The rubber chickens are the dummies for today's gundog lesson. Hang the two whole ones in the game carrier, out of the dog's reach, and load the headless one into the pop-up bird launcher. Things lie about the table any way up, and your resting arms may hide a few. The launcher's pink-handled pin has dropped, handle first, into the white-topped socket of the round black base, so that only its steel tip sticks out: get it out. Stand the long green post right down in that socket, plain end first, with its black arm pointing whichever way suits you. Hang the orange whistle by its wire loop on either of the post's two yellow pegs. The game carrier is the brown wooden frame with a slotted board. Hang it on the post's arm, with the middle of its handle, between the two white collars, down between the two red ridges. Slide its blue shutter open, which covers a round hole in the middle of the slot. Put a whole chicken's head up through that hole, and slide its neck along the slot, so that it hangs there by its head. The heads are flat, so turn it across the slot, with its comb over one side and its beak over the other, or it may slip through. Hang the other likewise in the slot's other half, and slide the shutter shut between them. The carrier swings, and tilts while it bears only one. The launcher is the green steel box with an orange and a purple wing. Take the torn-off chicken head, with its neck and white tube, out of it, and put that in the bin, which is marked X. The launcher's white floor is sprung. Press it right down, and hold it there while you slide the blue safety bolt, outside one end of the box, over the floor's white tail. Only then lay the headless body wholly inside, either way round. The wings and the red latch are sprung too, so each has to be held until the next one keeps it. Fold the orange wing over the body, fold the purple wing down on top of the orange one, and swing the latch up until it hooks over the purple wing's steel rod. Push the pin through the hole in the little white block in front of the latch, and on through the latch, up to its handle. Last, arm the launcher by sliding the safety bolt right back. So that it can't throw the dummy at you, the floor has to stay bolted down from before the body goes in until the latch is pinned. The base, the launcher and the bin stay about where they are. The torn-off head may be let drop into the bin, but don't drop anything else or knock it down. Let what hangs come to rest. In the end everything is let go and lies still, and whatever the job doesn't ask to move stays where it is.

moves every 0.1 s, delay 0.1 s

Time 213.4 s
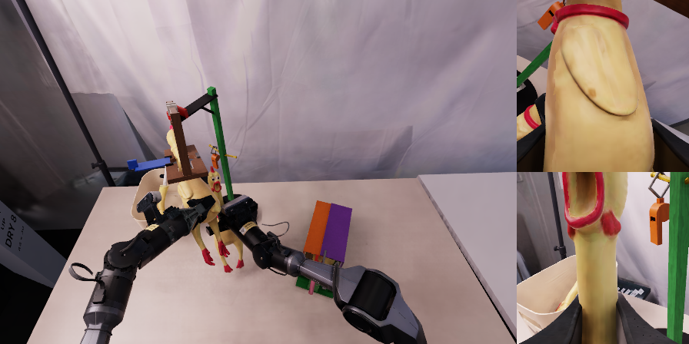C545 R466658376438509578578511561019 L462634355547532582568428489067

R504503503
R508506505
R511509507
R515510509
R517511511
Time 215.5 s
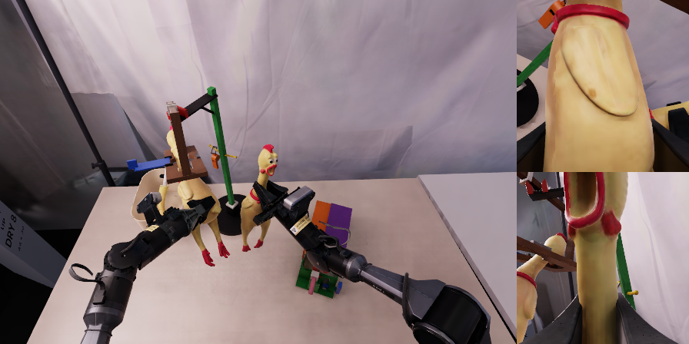C545 R498627367436474573571518568019 L462634354547532582568428489067

R501507502
R500504502
R499504502
R499503501
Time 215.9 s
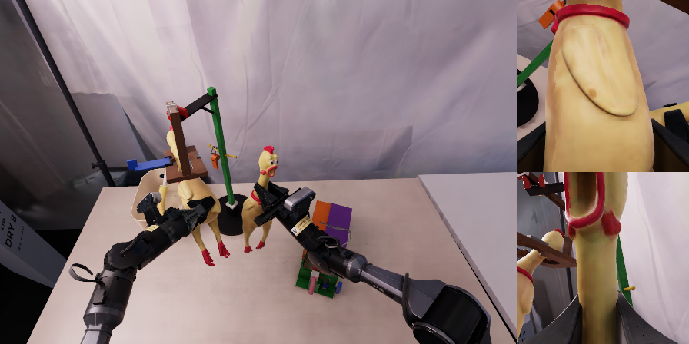C545 R498628367436475573571518568019 L462634354547532582568427489067

R499502501
R499502501
hold
hold
hold
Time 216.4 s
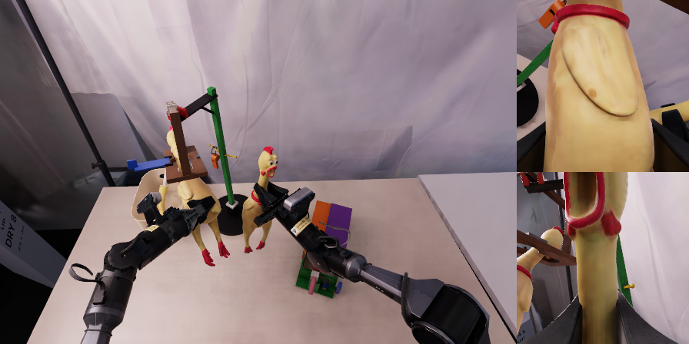C545 R498629367436476573571518568019 L462634354547532582568427489067

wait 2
L500500500501501501490
L499501500502501502490
L499502499503502503490
L500503498503503503490
L501504497503503503490
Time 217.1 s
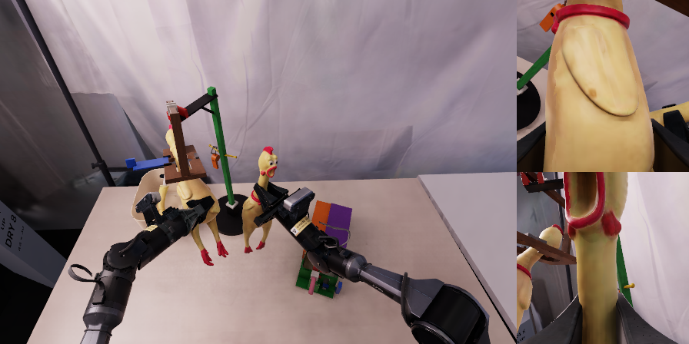C545 R498629367436476573571518568019 L461634355547531583570429487067

L501504497503503503490
L501504497503503502490
L501503496503503502490
L501503496502503502490
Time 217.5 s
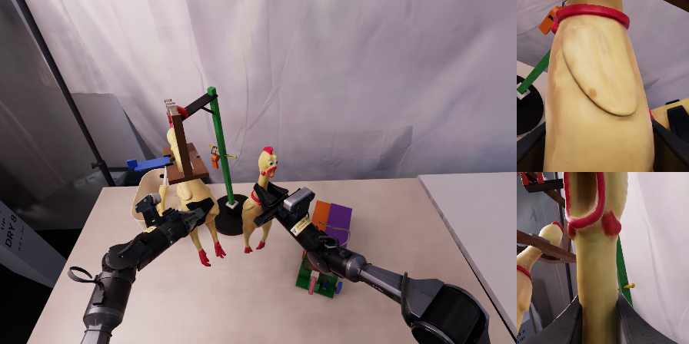C545 R498629367436476573571518568019 L461635355548530583572432484067

L501503496502503502490
L501503496503504502490
L501503496503504502490
L502502496503504502490
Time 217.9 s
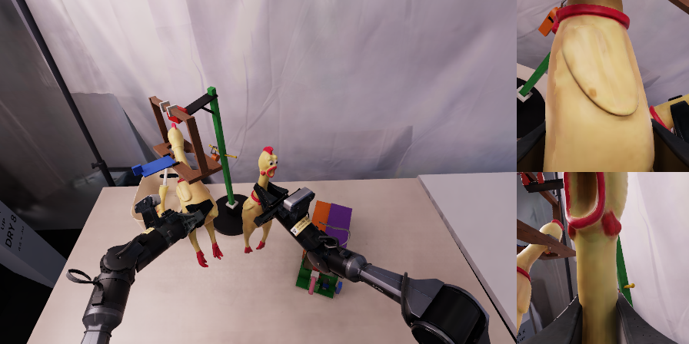C545 R498629367436476573571518568019 L460636354548530582574435480067

L502503497503503502490
L501503497503503502490
L501503497502503502490
L502502497501503501490
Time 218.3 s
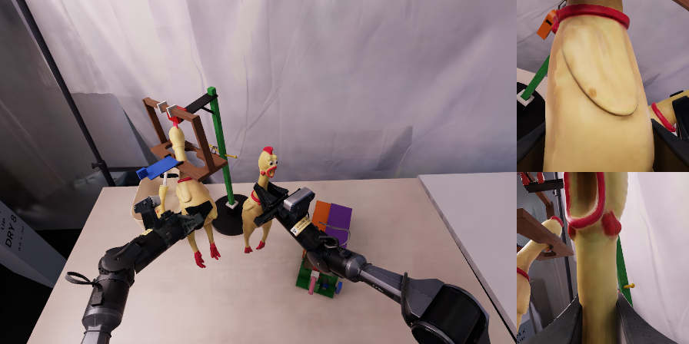C545 R498629367436476573571518568019 L460636354549529582575438477067

L503502497
L503502497
L503501498
L502502498
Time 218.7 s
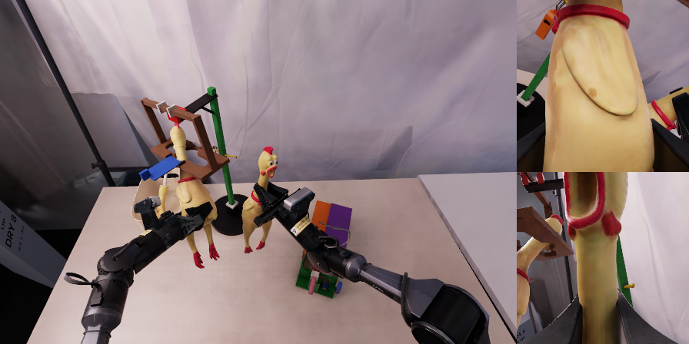C545 R498629367436476573571518568019 L460637354550529582575439476067

hold
hold
hold
hold
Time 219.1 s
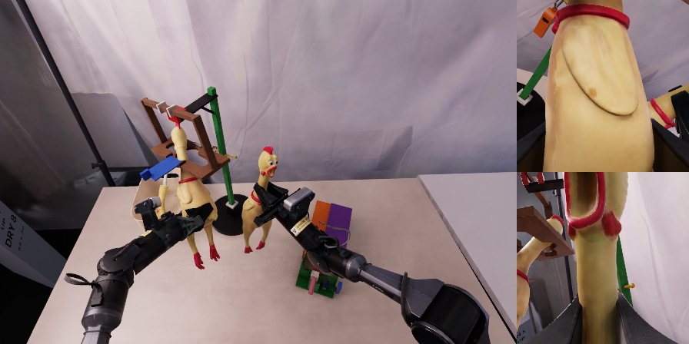C545 R498629367436476573571518568019 L460637353550529581575438475067

hold
L499501501501499503490
L497503503503499505490
L495504504504498507490
L495505505504497508490
L495504505504497508490
L495503505504497508490
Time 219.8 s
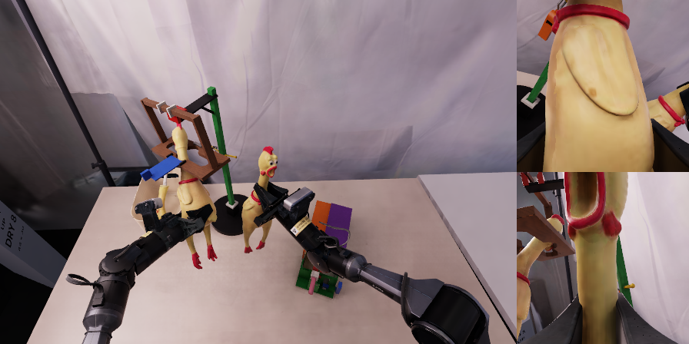C545 R498629367436476573571518568019 L459638354548529583579444474067

L494503505504497508490
L494503505504497508490
L494504505504497509490
L494504505504497509490
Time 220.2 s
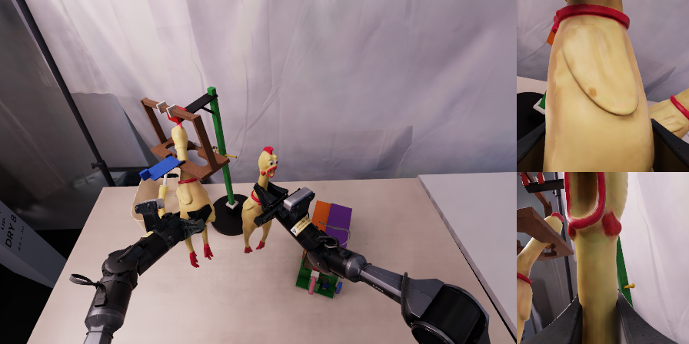C545 R498629367436476573571518568019 L458640355544530585583451474067

L494504505504498509490
L494504505504498509490
L494504505504497509490
L493503505504497508490
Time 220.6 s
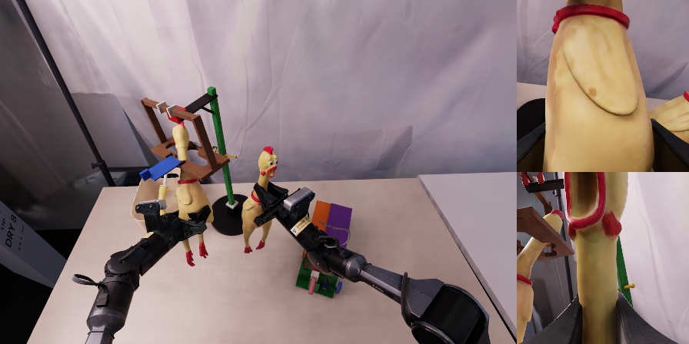C545 R498629367436476573571518568019 L456641356539531587588461474067

L493503506504497508490
L493502506504497508490
L493502506504497508490
L493503506504497507490
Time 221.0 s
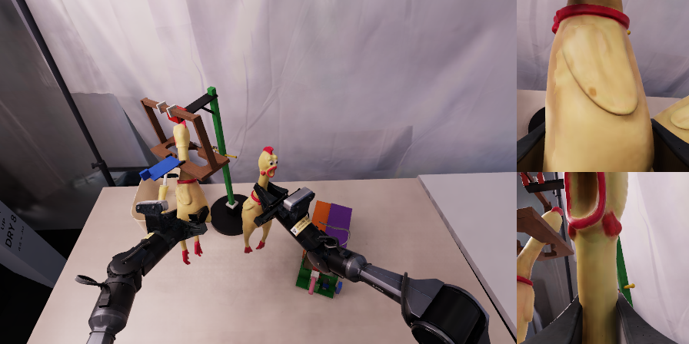C545 R498629367436476573571518568019 L454642358535530589592470474067

L493503506503497507490
L493503506503497507490
L493502506503497508490
L493502506504497508490
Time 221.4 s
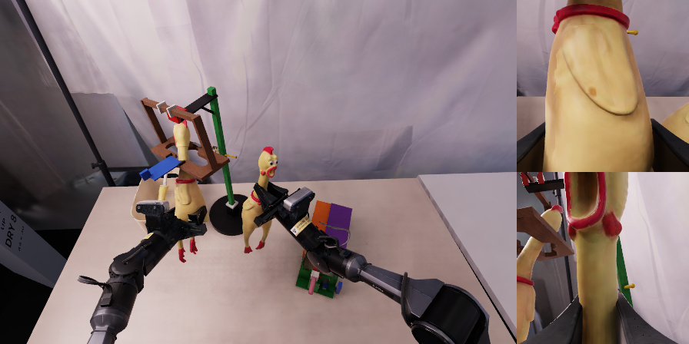C545 R498629367436476573571518568019 L452643359531530590594478475067

L493502506504497508490
L493502505504497508490
L494502504502498505490
L497501503501498503490
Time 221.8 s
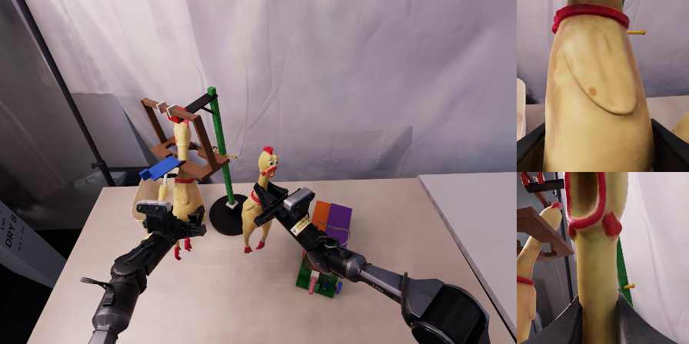C545 R498629367436476573571518568019 L450643360527528592596487476067

L498501502
L498501502
L498501502
hold
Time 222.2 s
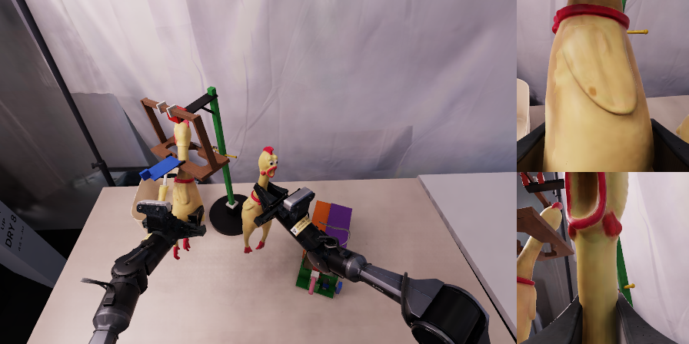C545 R498629367436476573571518568019 L450643360526528592596487477067

hold
hold
hold
hold
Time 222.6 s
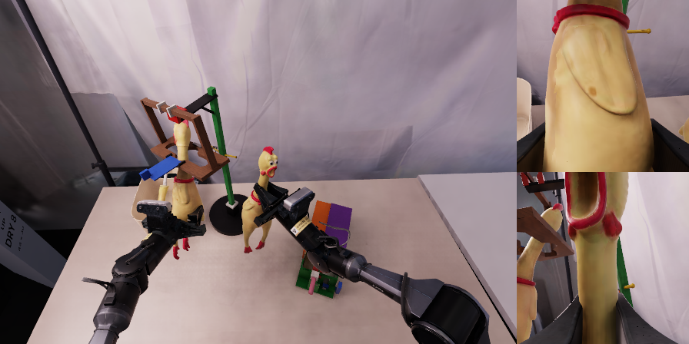C545 R498629367436476573571518568019 L450644361525529592597487478067

L501501498
L501502495
L501504493500501501490
L501503492
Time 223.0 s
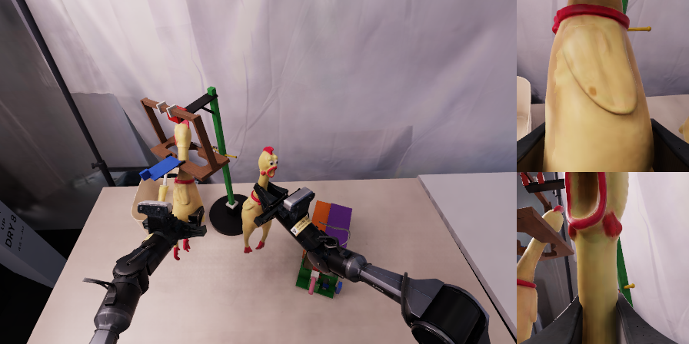C545 R498629367436476573571518568019 L450645360525530592597487478067

L501502492
L501502491500501501490
L501502491
L502503491
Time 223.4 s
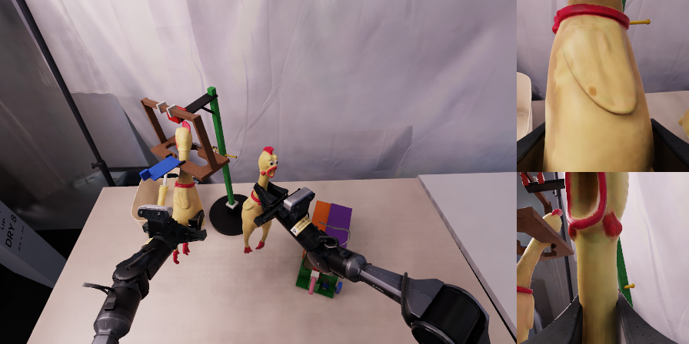C545 R498629367436476573571518568019 L450646358525530592597489477067

L502503491
L502503491500501501490
L501503491
L501504491500501501490
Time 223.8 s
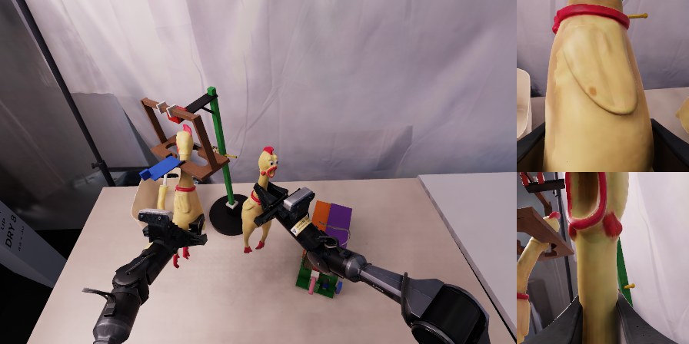C545 R498629367436476573571518568019 L450647356525530592597488477067

L501504491
L500505491500502502490
L500505492
L500506492
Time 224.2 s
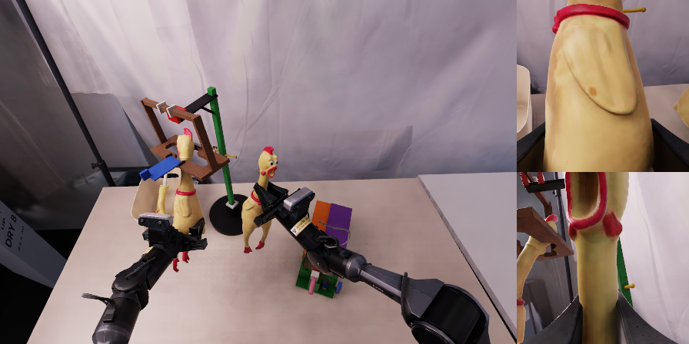C545 R498629367436476573571518568019 L451650354526532591597489476067

L500504491500502501490
L500503491
L500501493
L501500495
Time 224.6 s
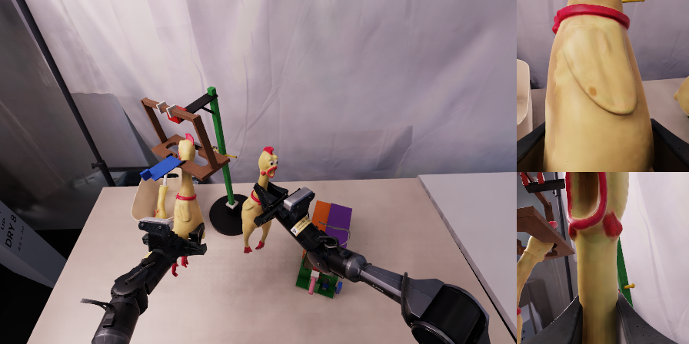C545 R498629367436476573571518568019 L450652352526533591597490476067

L501498497
L501497497
L501497497
L501497497
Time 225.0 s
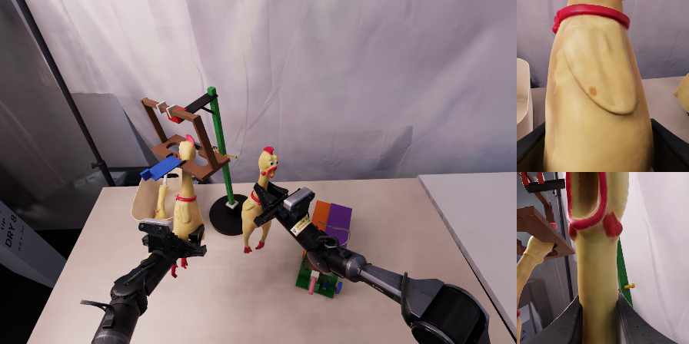C545 R498629367436476573571518568019 L450652352526532591596490475067

L501498498
hold
hold
hold
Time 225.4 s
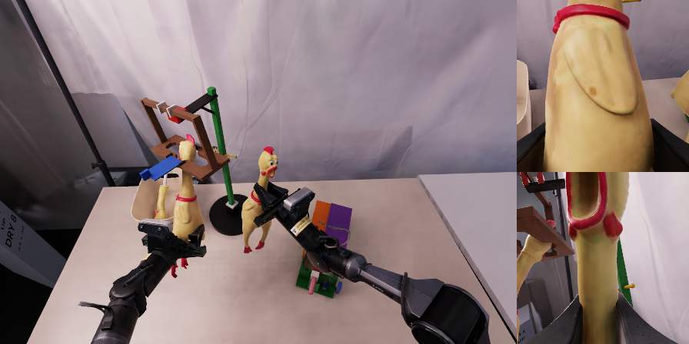C545 R498629367436476573571518568019 L450651351527532591596490475067

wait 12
L499502497499501500490
L499504495498503499490
L498506493498504498490
L499507492498505498490
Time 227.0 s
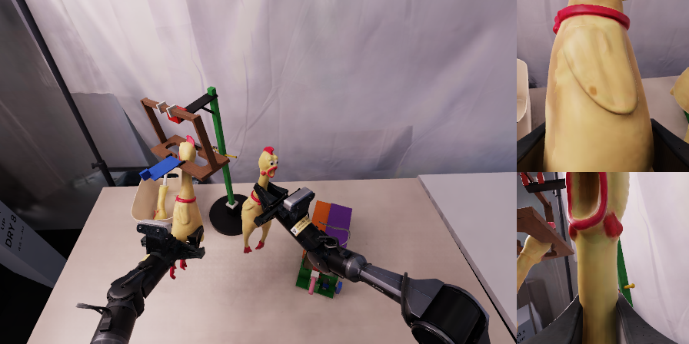C545 R498629367436476573571518568019 L450652350529533590596489473067

L499507492498505499490
L499507492499505500490
L499509492499504501490
L499510492
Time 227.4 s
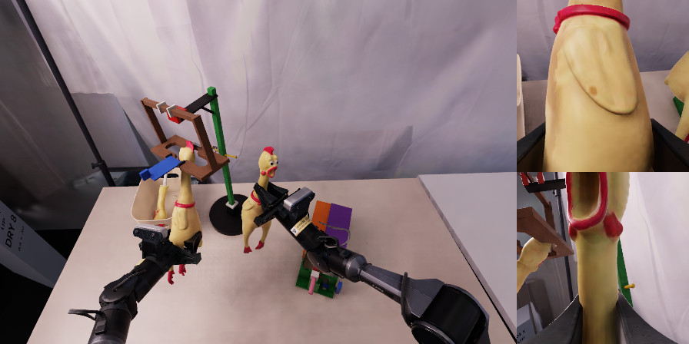C545 R498629367436476573571518568019 L449654348533534588594487470067

L498510492
L498510492499501501490
L498510491
L497511489
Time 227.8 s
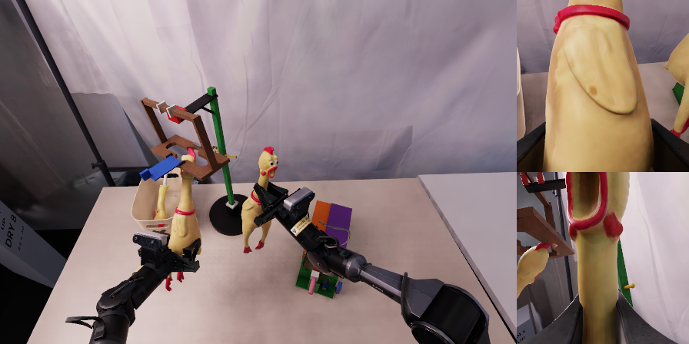C545 R498629367436476573571518568019 L448658344534536587594487468067

L497513487
L497512487
L497512486500501499490
L497512486
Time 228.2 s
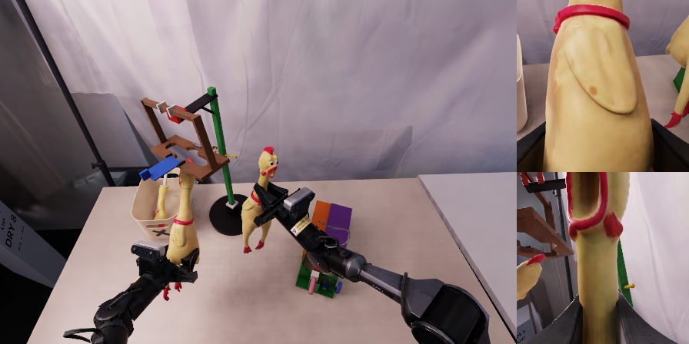C545 R498629367436476573571518568019 L447663340534537587594488468067

L497514486497502500490
L498516486495502501490
L499519488489503502490
L499522489484502503490
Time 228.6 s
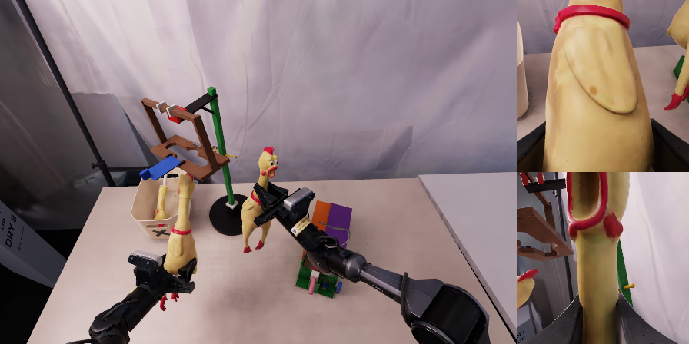C545 R498629367436476573571518568019 L445668335535542584594487468067

L498523490481501504490
L497522491481501505490
L495522491481500506490
L493522491481499507490
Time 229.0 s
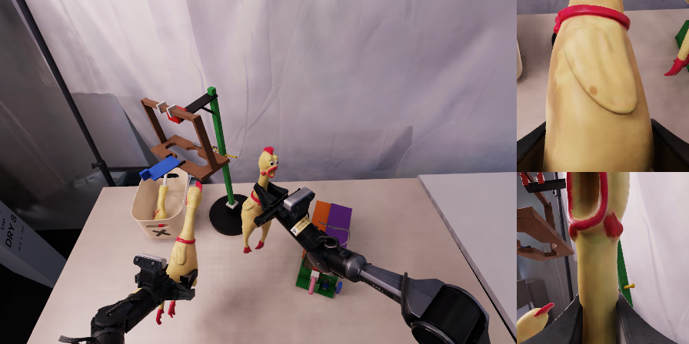C545 R498629367436476573571518568019 L446675330534559573594485468067

L491522490482497508490
L489522490483497510490
L486521492484496511490
L484520493485496513490
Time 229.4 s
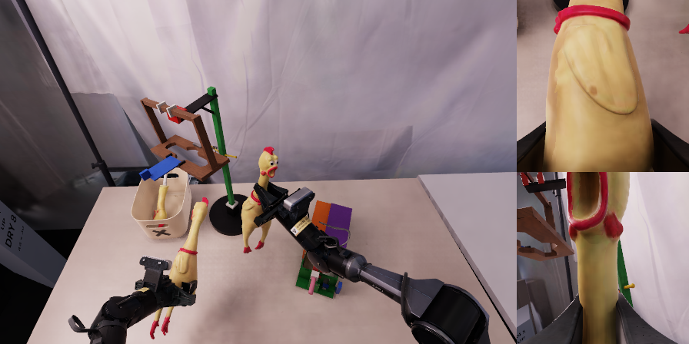C545 R498629367436476573571518568019 L444682326529574560595486471067

L482518495486495514490
L480517496487494515490
L478516498489494516490
L477515500491494517490
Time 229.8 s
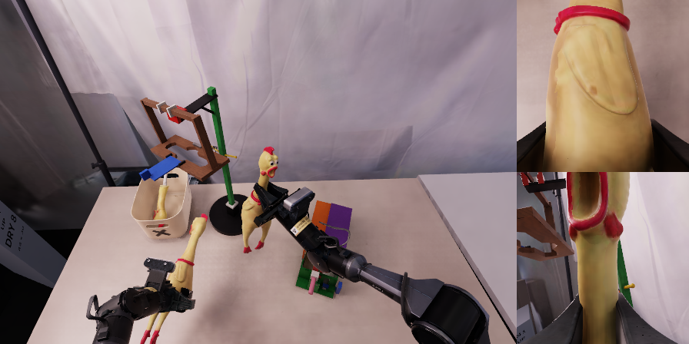C545 R498629367436476573571518568019 L439690321513589543597497478067

L476513502493495518490
L476511505494495519490
L476511508496496519490
L477511509497497520490
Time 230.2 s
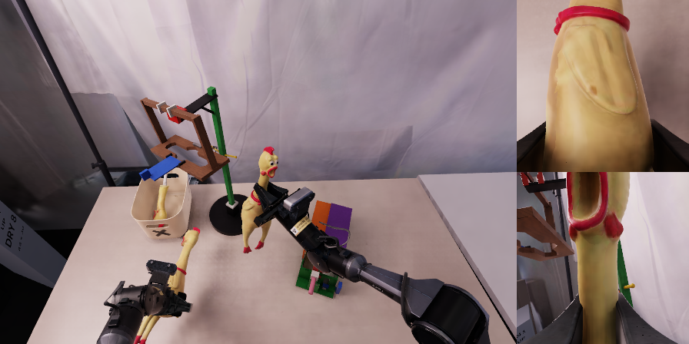C545 R498629367436476573571518568019 L431695319493594532597513482067

L480511511499499520490
L482513511499501520490
L487520510499502517490
L491527509500503514490
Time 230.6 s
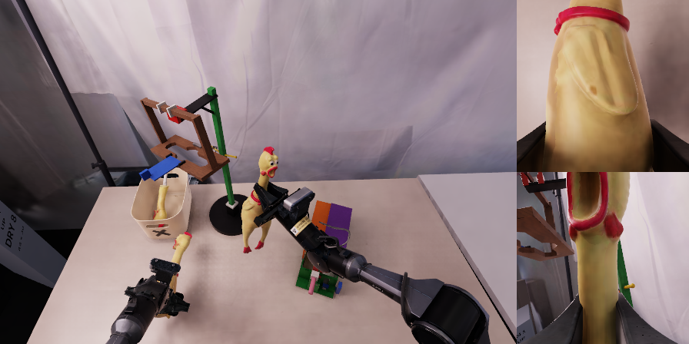C545 R498629367436476573571518568019 L425699320472592528592534482067

L496529508501503508490
L500527507502502503490
L503523506
L504516505
